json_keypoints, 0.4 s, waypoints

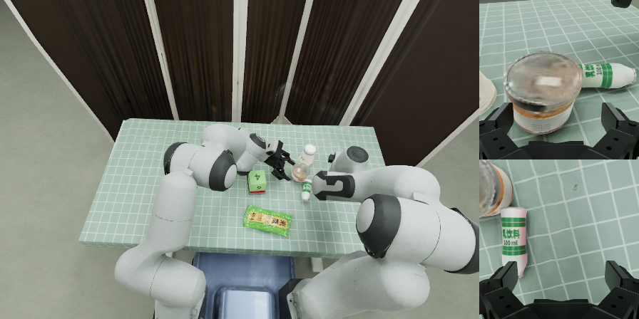R 421 -341 116, 14 -3 -99, -22 -98 0, 85. L 535 -202 54, -24 -83 -51, -96 27 2, 85. Camera -126 46 1135, 55 0 -83, 4 -100 2
{"right": {"points": [404.3, -337.4, 235.0, 432.8, -290.1, 116.3, 409.6, -392.1, 116.1]}, "left": {"points": [563.0, -103.3, 115.5, 484.2, -188.4, 54.9, 585.0, -216.2, 53.0]}}

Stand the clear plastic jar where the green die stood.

{"right": {"points": [404.4, -337.0, 235.1, 432.0, -289.5, 116.3, 409.4, -391.6, 116.2]}, "left": {"points": [567.1, -145.7, 91.1, 491.0, -234.0, 31.7, 592.4, -259.3, 31.3]}}
